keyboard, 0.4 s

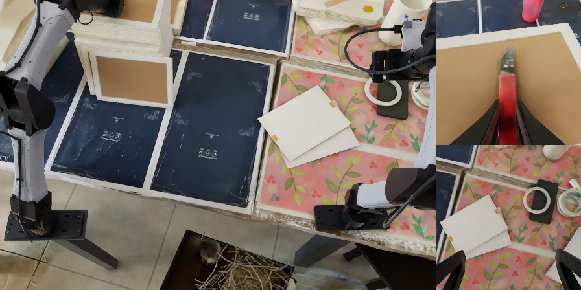R 419 718 538, 0 88 48, 100 -2 4, 98. L -264 768 796, 23 70 68, 95 0 -32, 19. Camera 1026, 1 90 43, 100 -1 0

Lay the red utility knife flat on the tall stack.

L> x19
